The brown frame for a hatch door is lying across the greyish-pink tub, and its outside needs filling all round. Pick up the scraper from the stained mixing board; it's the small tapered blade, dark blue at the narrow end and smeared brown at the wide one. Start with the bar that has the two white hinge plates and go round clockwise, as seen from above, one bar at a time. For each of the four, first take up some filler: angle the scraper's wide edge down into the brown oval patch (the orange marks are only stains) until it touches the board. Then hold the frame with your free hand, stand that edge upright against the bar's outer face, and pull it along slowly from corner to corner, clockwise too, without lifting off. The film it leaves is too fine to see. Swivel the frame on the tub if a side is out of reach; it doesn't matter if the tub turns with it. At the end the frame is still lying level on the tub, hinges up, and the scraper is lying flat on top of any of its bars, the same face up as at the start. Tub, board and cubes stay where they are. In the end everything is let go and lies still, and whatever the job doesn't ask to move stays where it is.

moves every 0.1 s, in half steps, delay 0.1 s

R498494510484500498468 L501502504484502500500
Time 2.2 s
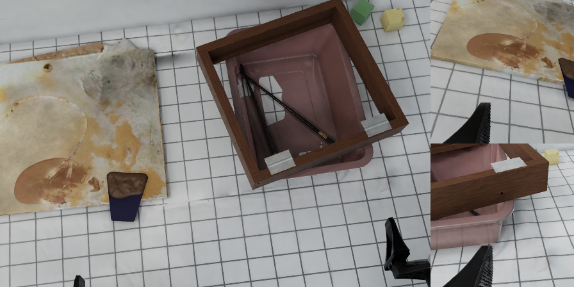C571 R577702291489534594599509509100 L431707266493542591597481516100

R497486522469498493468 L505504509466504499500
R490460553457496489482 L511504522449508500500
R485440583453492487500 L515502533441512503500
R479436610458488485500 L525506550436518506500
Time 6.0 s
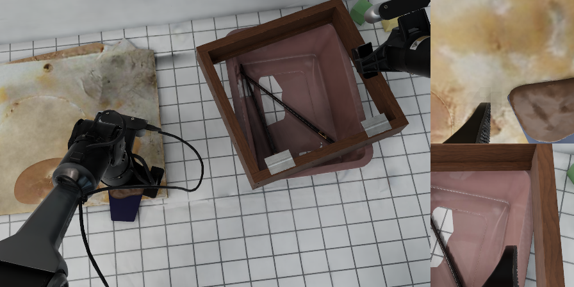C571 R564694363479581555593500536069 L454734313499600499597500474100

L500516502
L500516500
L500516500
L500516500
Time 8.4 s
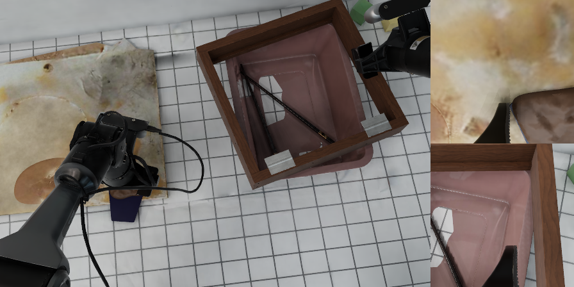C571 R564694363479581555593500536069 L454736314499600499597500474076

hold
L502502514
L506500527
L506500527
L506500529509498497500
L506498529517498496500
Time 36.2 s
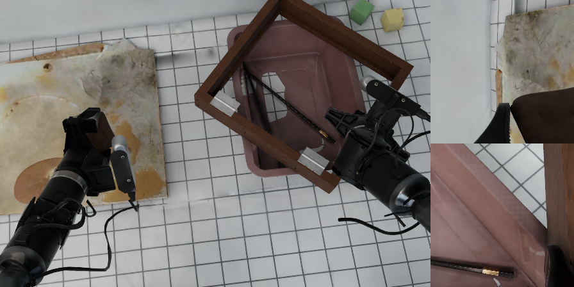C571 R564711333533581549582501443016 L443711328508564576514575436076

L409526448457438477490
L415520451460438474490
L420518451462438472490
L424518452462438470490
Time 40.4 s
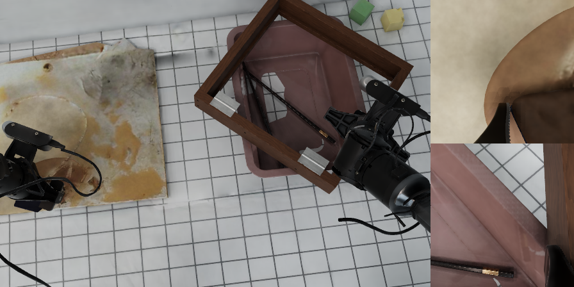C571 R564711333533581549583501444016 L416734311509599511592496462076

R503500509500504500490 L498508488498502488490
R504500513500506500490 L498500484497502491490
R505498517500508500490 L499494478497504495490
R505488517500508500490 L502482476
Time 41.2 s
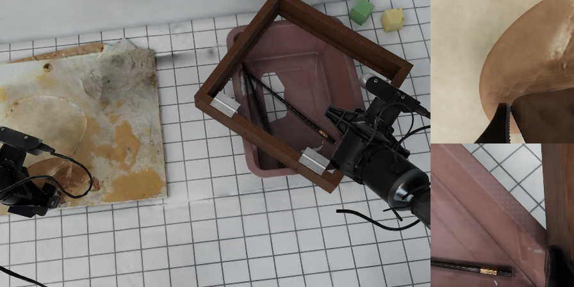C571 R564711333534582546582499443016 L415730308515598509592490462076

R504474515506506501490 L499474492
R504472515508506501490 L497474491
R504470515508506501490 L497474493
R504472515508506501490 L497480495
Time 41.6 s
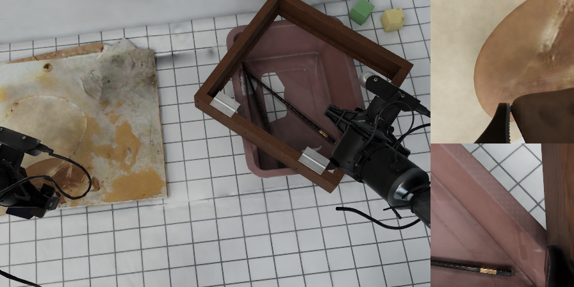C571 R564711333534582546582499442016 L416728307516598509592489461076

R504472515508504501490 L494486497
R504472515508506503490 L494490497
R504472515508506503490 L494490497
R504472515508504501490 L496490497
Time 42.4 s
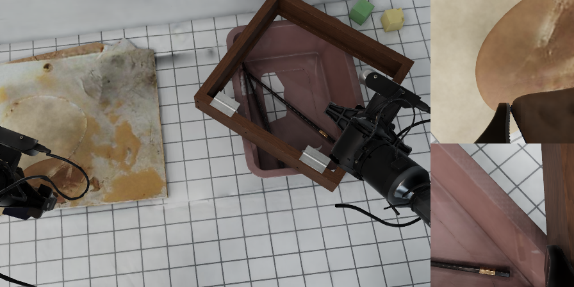C571 R564709334535582546582497443016 L415726306515598509591490461076

R498488510507504505490
R499490508507504505490
R499490508507504505490
R501490506505506505490
R501492506505504505490
R499492506506504503490
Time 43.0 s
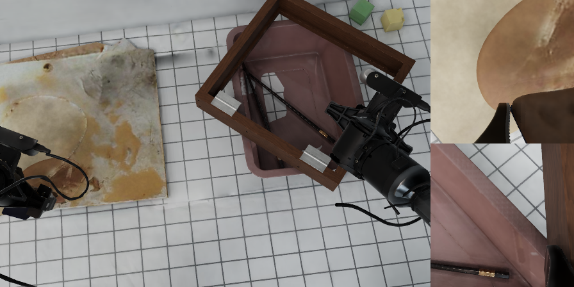C571 R565709334535582545582497442016 L415726306515598509591490461076

R501486520506486503490 L516488498510506503490
R505482535504468503490 L531476497519514507490
R507484548504454503490 L548464493531522511490
R504488551504448503490 L559458497538528514490
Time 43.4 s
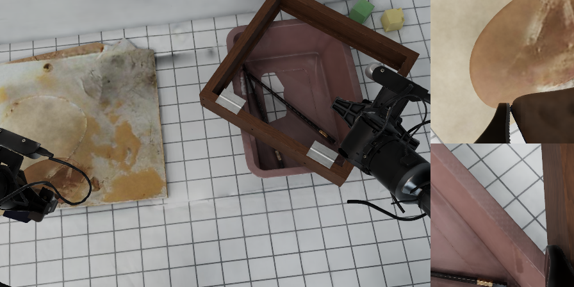C571 R567708337533581548585497447016 L418722305513598513590494457076

R498494550503448505490 L567456498542530515490
R494496550503448505490 L569456498543530513490
R488496551503448505490 L569458498543532513490
R483494556503448505490 L569460498543532513490
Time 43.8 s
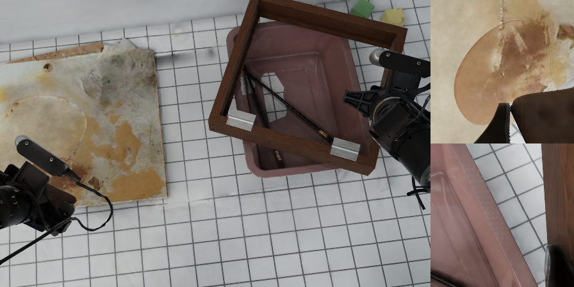C571 R570707345520582554596496472016 L428715303509594533581512442076

R476492561505448507490 L569464498543532513490
R472494563507448509490 L571466499543532511490
R470494562507450509490 L573468499541534510490
R468492562507452507490 L575470497541534510490
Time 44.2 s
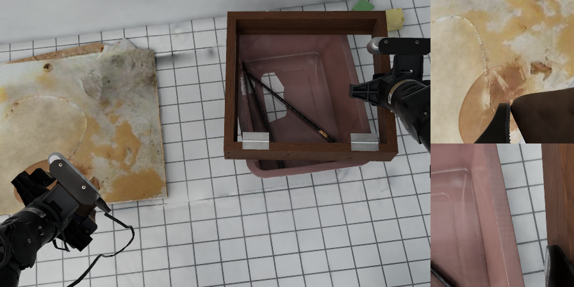C571 R570707353504583556600496500016 L440708302511585551566532432076

R466490562507452507490 L580472496539536508490
R464490561507454509490 L582476494539536508490
R463492557505454509490 L586480495537538508490
R462496551503456509490 L590482494537538508490
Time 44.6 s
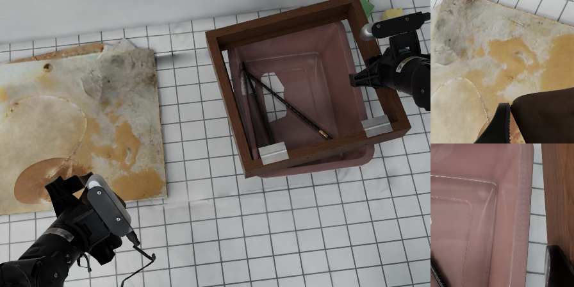C571 R566706363486582556595496531016 L455704300522573565545551427076

R457500544501454508490 L592484492535538507490
R454502539499454508490 L594486492535538509490
R448502537497454510490 L595486490535538509490
R445502532497454510490 L599488491535538507490
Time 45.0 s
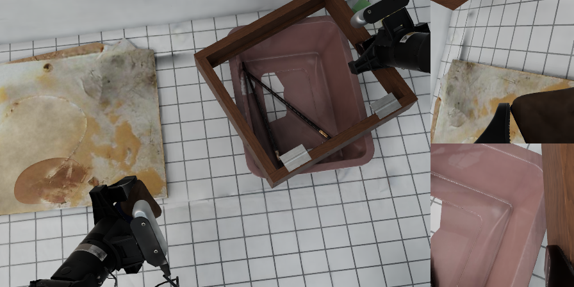C571 R563706371474581552585494552016 L469702298533563570527565429076

R441502527495454509490 L601492489535538509490
R438502523494454511490 L605494488537538510490
R434502518492452511490 L609492486537536508490
R431502514492452511490 L611490487539534508490
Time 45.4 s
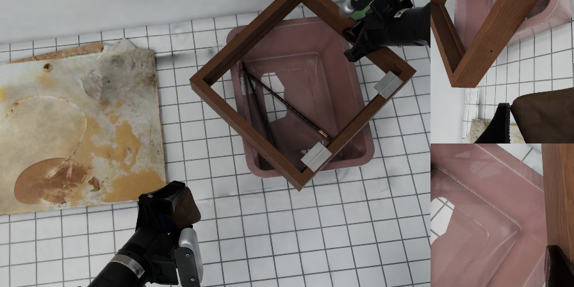C571 R556706379462582543568493573016 L489700295549551571504580440076

R445502502492466511490 L613488487540530506490
R457504489492480511490 L615484487542528506490
R465504480492488513490 L616482494546522505490
R467504481492492513490 L615486499548518503490
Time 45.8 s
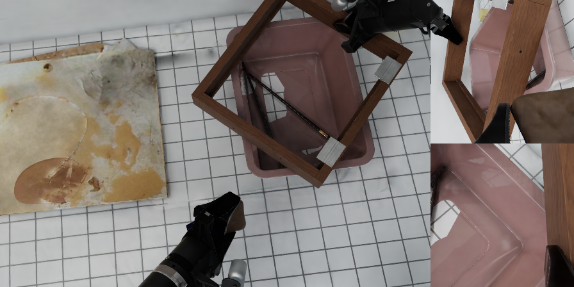C571 R553706381458582539559493580016 L508699292560539570489590459076

R467518481492492513490 L613498515548512505490
R468532483490494513490 L609506527548506505490
R486540484492494511490 L601518542550500506490
R502544484493496509490 L593524551550494506490
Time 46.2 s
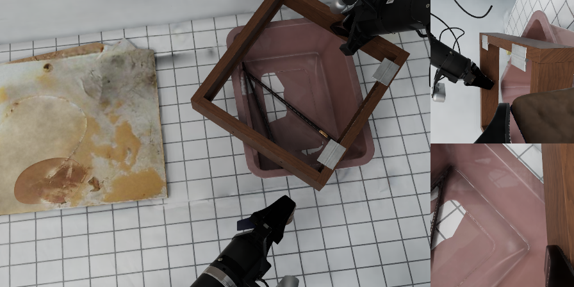C571 R552708380455582537558495581016 L525701294564527572483596480076

R502534488495496507490 L559516539534494501490
R501522494499496504490 L527502520520494499490
R495514495502494502490 L505494507511496496490
R492512497502494502490 L499490504507496495490
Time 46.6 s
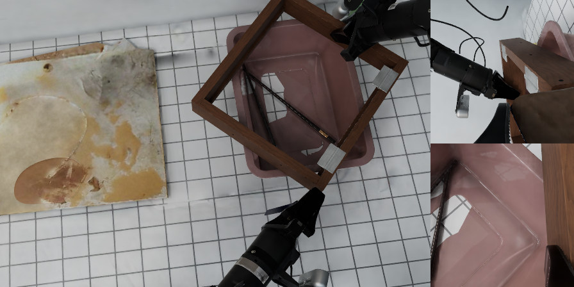C571 R553711379453581534559500581016 L535705299563517576480598495076

R492512497502494502490 L499494504505498497490
R492512497502494502490 L500494502
R492510497502494500490 L500496502
R494510497
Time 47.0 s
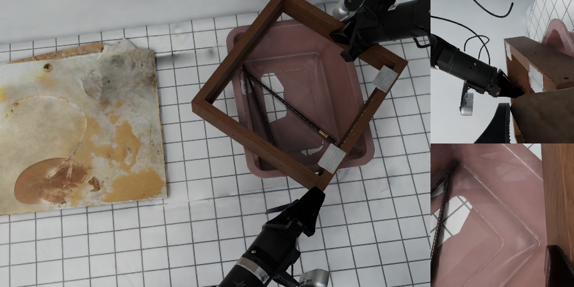C571 R553711379452581534558500581016 L535704299562515577481598497076

R496510497
R498510498
R500508498
R500508498
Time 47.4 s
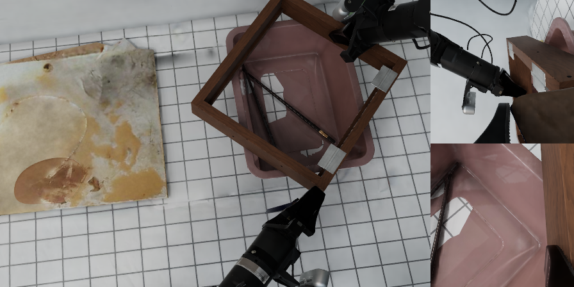C571 R552711379451580535558500581016 L535704300562514577481598498076

R500508498
R500508498
R502506498
R502506498
R502506498
R502506498
R502506498
R502506498
R502504498
R500504500 L499500504
R500504500 L498502510500502500490
R500504498 L500502514
R502504500 L500504516500506502490
L500506516500506502490
L500500500500500500490
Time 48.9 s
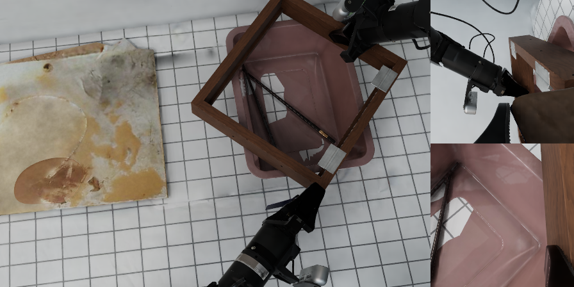C571 R552711379451580535558500581016 L535703302563513576482598499076

L500500500500500500490
hold
hold
L499500504
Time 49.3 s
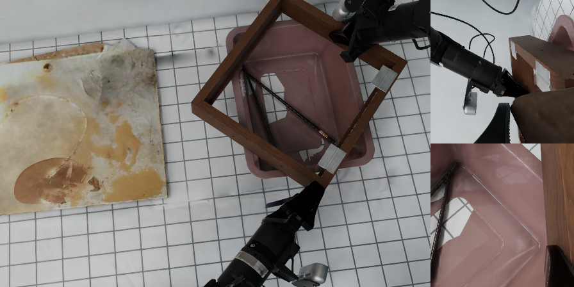C571 R552711379451580535558500581016 L535703302563513576482598498076

L499500506
L501500508
L501502508
L503504507
L503504505
L503506505
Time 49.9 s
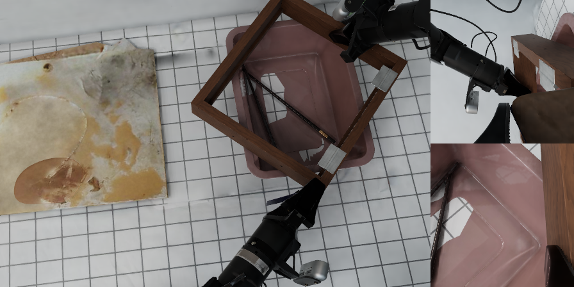C571 R552711379451580535558500581016 L535703303563512577483599499076

L503506505497504504490
L503506505
L505508505
L505506505
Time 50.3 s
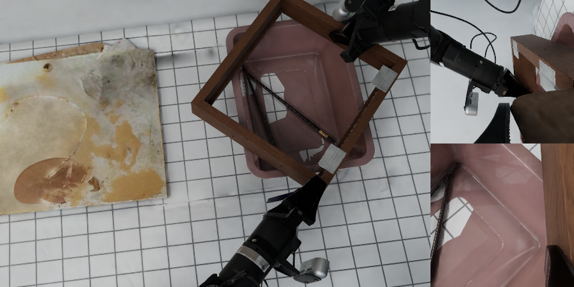C571 R552711379451580535558500581016 L536703304563512576482598499076

L503506505
L500500500500500500490
hold
L498500500
hold
L493502505498502502490
L487504508495504503490
L482504511495504503490
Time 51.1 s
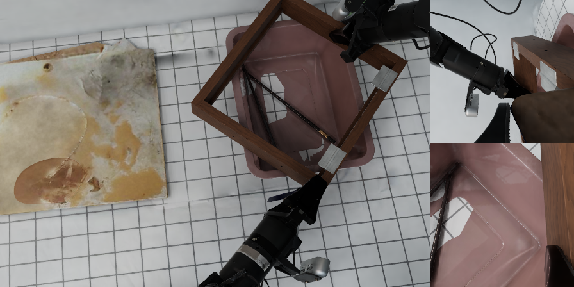C571 R552711379451580535558500581016 L536703304564513576482598499076

L475504516
L470502522
L470500524
L468498521
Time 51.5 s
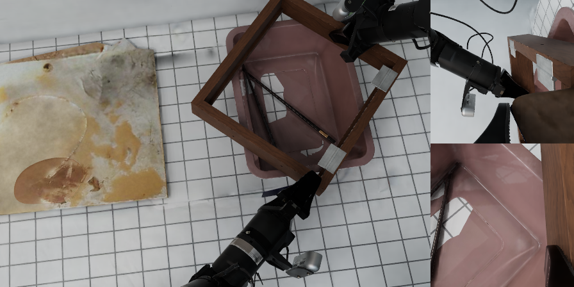C571 R552711379451580535558500582016 L534704306566514574481598498076

L468496525
L467494527
L468494525
L464494527
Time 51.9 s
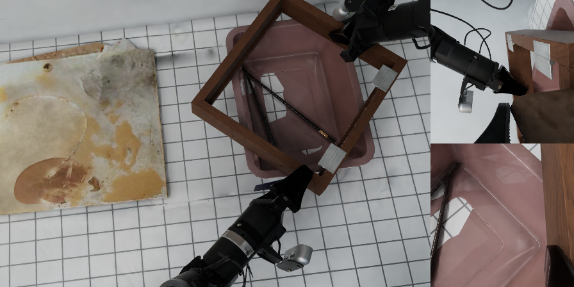C571 R552711379451580535558500582016 L531704308566515573480598498076

L461494528
L462492526
L462492525
L464492525
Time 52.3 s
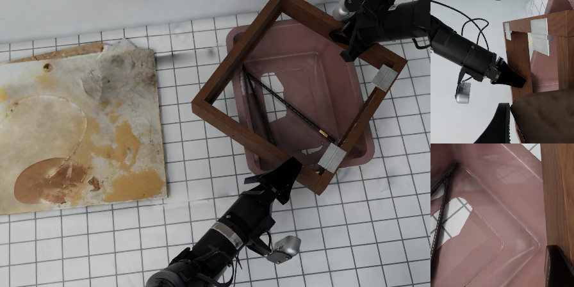C571 R552711379451580535558499582016 L526704312566516574480598497076

L464494523
L468494525
L469492528
L469492528
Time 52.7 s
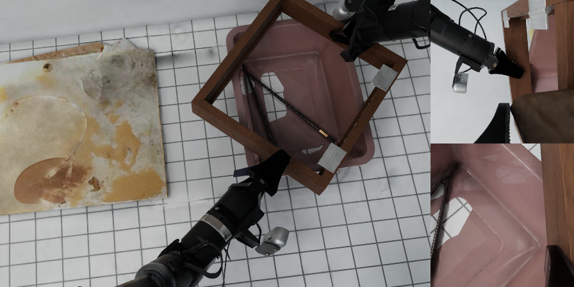C571 R553711379451580535558499582016 L522704314567516573480598497076

L463492529
L459490532502494498490
L456490534502492498490
L457488530502494498490
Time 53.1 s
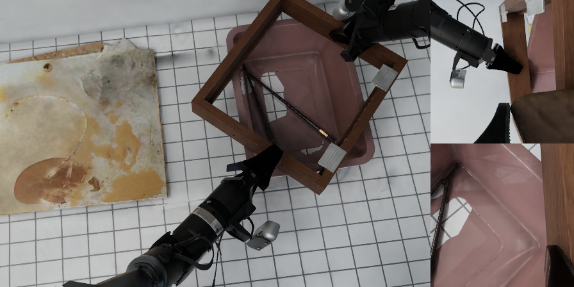C571 R553711379451580535558499581016 L519704317567516573479598497076

L459488528502494498490
L460488524
L466488523
L468488521
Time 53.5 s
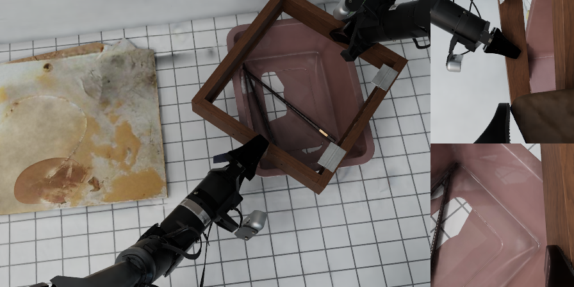C571 R553711379451580536558499581016 L513704322565516574479598497076

L474488522
L477488521
L477488519
L474488522
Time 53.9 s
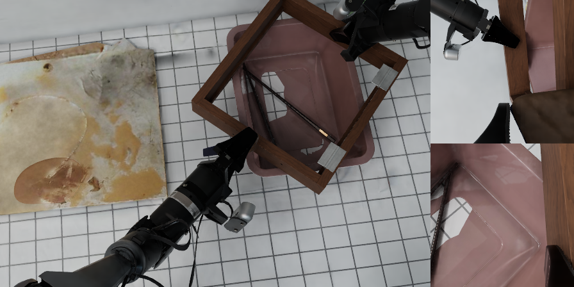C571 R553711379451580536558499581016 L509704324565516574479598496076

L472488524
L472490522
L472490524
L474492526
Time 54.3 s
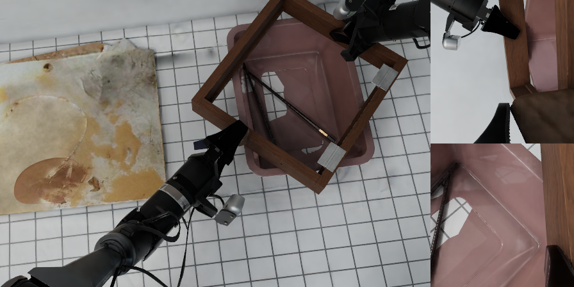C571 R553711380452580536558499581016 L505704327565516574480598496076

L476492525
L474494526
L469494530
L465494531
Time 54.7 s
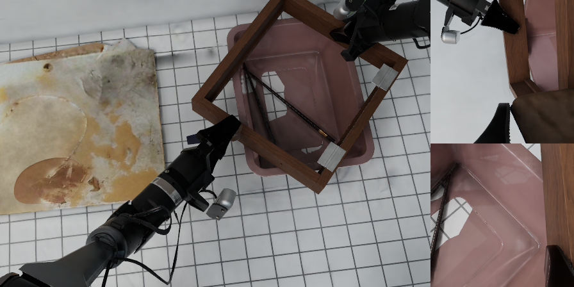C571 R553711380452580536559499581016 L503704329566516573479598497076

R496500497 L465494529
R497500495 L465494529
R497500495 L470494526
R496500497 L474494526
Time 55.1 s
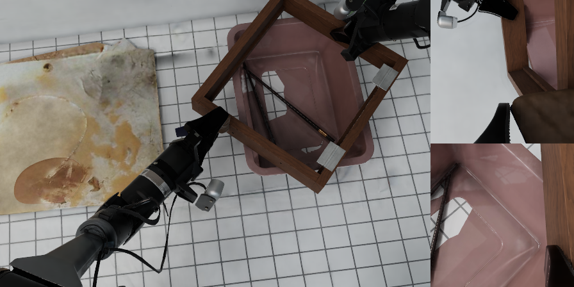C571 R553711380452580536559499581016 L498704333565516574480598496076

R496500497 L474494526
R497500495 L471494528
R497500495 L465496529
R497500495 L465496533
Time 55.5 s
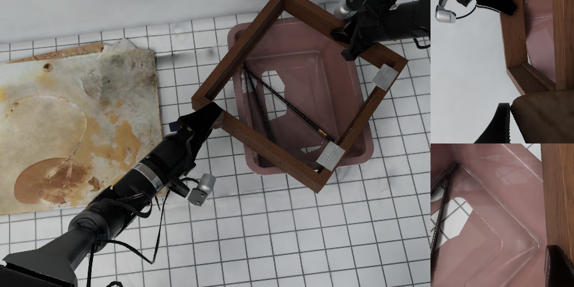C571 R553711380452580536559499581016 L495704335566516573480598497076

R497500495 L465494529
R497500495 L466494525
R497500495 L464494525
R497500495 L468494523
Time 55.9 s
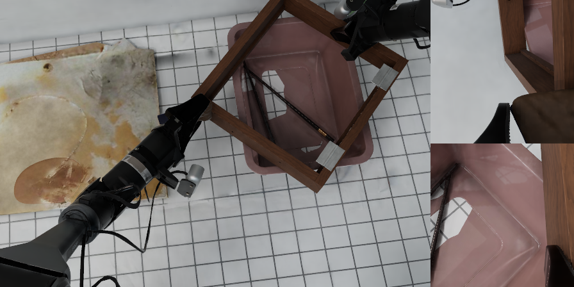C571 R553711380452580536559499580016 L489704339565516575480598497076

R497500495 L473496520
R497500495 L477498521
R497500495 L477496521
R497500495 L475496520
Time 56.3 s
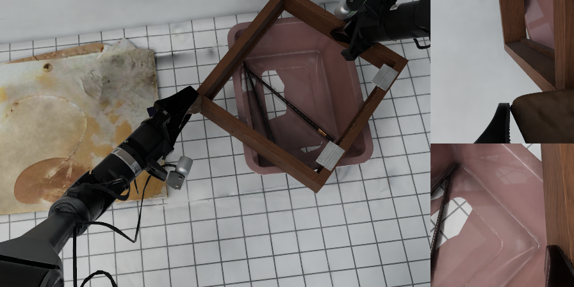C571 R553711380452580536559499580016 L486704342565516574480598497076

R497500495 L470496522
R497500495 L465496519
R497500495 L459496516502494500490
R497500495 L451496515502492500490
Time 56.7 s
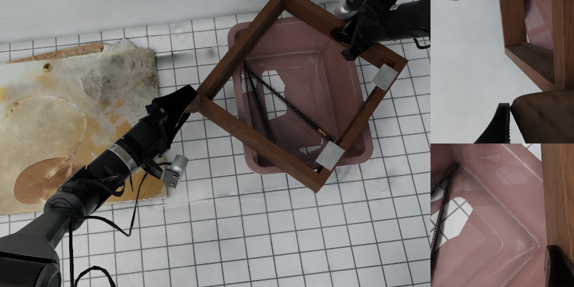C571 R553711380452580536559499581016 L485704343567515573481598497076

R497500495 L465498507
L477498505
L485498504
L487498506
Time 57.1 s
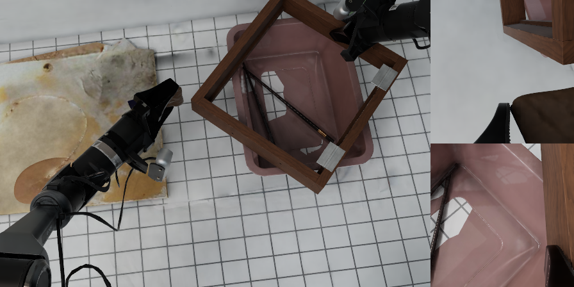C571 R553711380451580536559499581016 L478704345564515575480598497076

L487500508
L487502508
L487502508
L489502508
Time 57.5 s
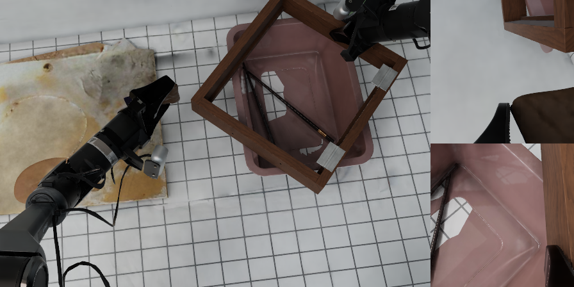C571 R553711379451580536558499581016 L476703346564515575480598498076

L493502505
L497502504
L501502504
L503502505
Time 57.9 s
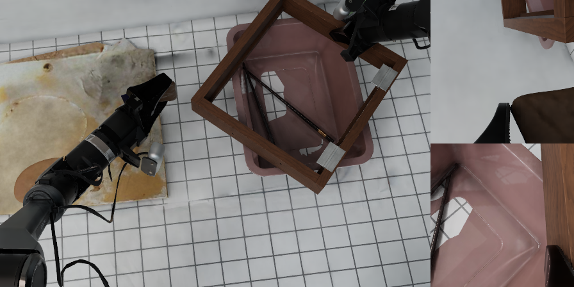C571 R553711379451580536558499581016 L476703348565515575480598498076

L500500500
L500500500
hold
hold
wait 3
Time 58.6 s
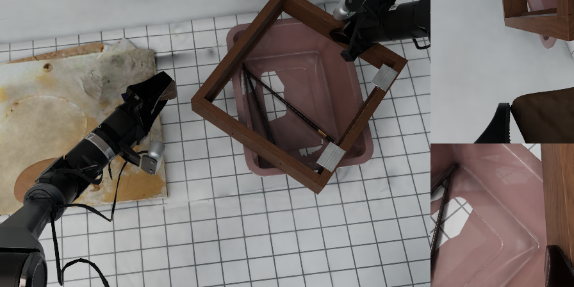C571 R553711379451580536558499581016 L476703348565514575481598498076

hold
R500500498498500500540 L486502484490490502490
R500500498498500500540 L474504470479480503490
R500458500500506502540 L454510455467466503490
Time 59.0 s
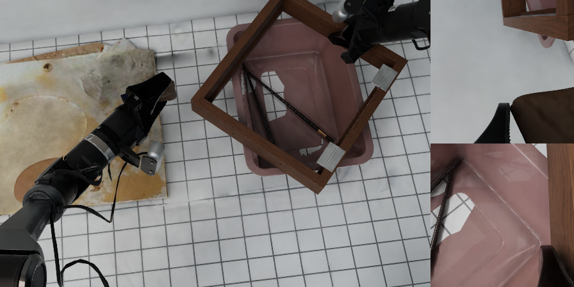C571 R552713378452581533554498584034 L475703347563517576480598495076

R506406515503518509524 L443514447461458502490
R510384503495536505509 L431520447457452502490
R514376486486554502500 L425522450458450500490
R519410469478572499500 L420526453456448495490
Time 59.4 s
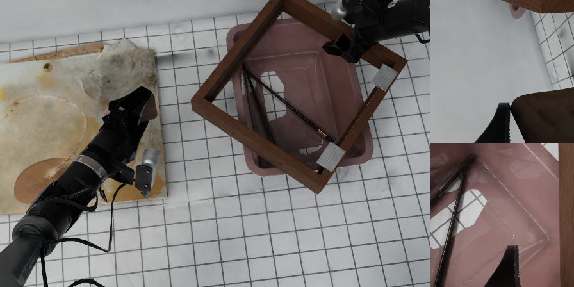C571 R552706375455584531557501582067 L465704339545533583482594472076

R516442460474580496500 L418528455457448493490
R517466456477584494500 L418530455459448490490
R519478454481588495500 L420530455459448488490
R521480453487590494500 L420530453460448486490
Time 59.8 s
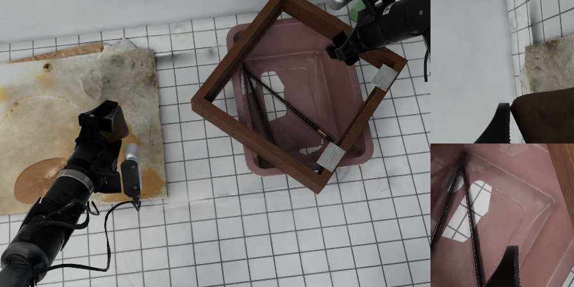C571 R554700365475593528585506553067 L451708332519553583498585447076

R521476455493592493500 L420530453460448484490
R520474459503592492500 L422528454462448482490
R521474457511592492500 L422526456462448482490
R519474454519590493500 L425520460465448480490
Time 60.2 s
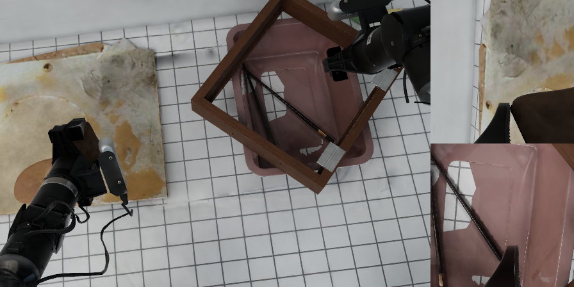C571 R556700355495596527598500518067 L440712326504567575519573434076

R517474454527590494500 L429518461467448479490
R515474454537588498500 L431516461467448477490
R513474451545584499500 L435516462467448475490
R512476447554578502500 L441520463468448473490
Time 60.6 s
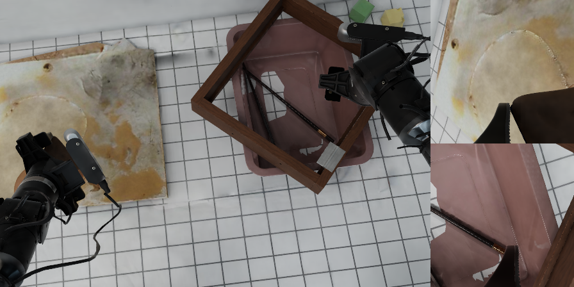C571 R559700341523592532595487471067 L427714319491580559549555432076

R510476445562574505500 L447524464468450471490
R507500471551552510500 L455536467464452468490
R500522498536532514500 L464544468460454468490
R496542516522516515500 L476552474459458465490
